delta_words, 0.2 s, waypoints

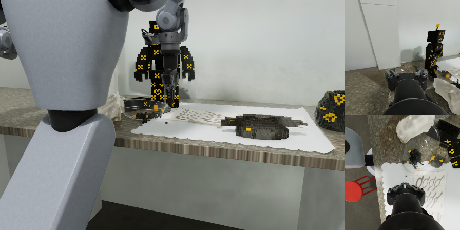R -6 191 941, 0 100 -1, 33 1 94, 6. L -464 49 1199, 50 29 81, 85 1 -53, 90. Camera 270, 0 24 97, 100 0 0

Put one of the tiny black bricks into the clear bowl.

R left 29 up 3 away 24 tipaway 1 ccw 4 close 6
